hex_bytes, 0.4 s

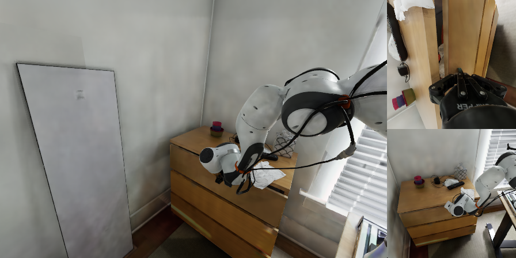R 232 577 772, 45 71 54, -44 71 -55, 0. Camera 497, 2 35 94, 100 -7 0

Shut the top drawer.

80A7FC7FC800800800FFF
